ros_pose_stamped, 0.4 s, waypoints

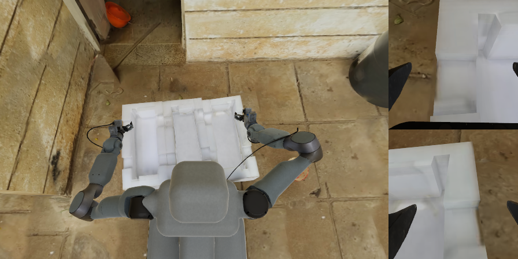R 629 -317 238, 76 9 -64, 11 -99 0, 95. L 540 508 240, 76 8 -64, 11 -99 0, 101. Camera -15 10 1568, 36 1 -93, 1 -100 0
right_pose: {position: {x: 0.6295, y: -0.3174, z: 0.2384}, orientation: {x: -0.905, y: -0.052, z: -0.421, w: 0.025}}
right_gripper: {position: 0.0946}
left_pose: {position: {x: 0.5405, y: 0.5079, z: 0.2396}, orientation: {x: -0.905, y: -0.050, z: -0.421, w: 0.021}}
left_gripper: {position: 0.1012}

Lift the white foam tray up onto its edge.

right_pose: {position: {x: 0.6786, y: -0.3161, z: 0.1647}, orientation: {x: -0.933, y: -0.052, z: -0.355, w: 0.018}}
right_gripper: {position: 0.1014}
left_pose: {position: {x: 0.5859, y: 0.5167, z: 0.1651}, orientation: {x: -0.934, y: -0.053, z: -0.353, w: 0.022}}
left_gripper: {position: 0.1013}
